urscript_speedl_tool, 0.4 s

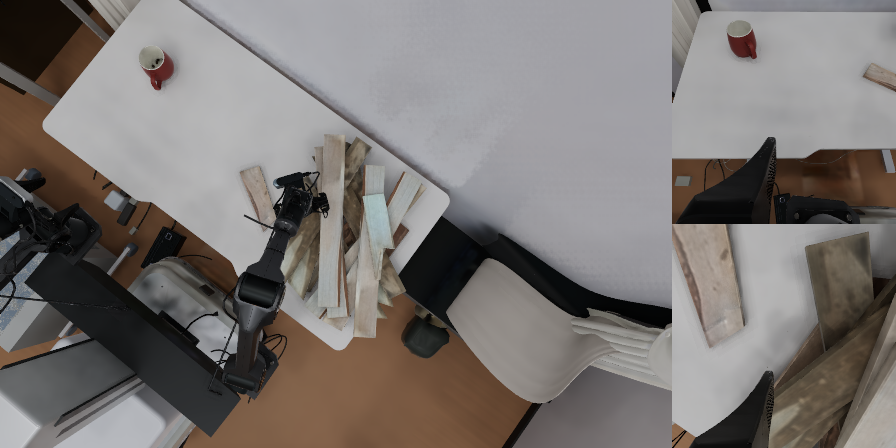R -95 1316 150, -1 100 1, 96 1 26, 99. L -675 1100 160, 46 68 57, 81 -5 -59, 100. Camera 1443, 0 100 8, 100 0 0

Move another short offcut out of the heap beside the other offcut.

speedl(in_tool([-0.134, 0.208, -0.010, 0.00, 0.10, 0.12]), a=5) # right
rq_move(1) # right
speedl(in_tool([0.000, 0.000, 0.000, 0.00, 0.00, 0.00]), a=5) # left
rq_move(0) # left
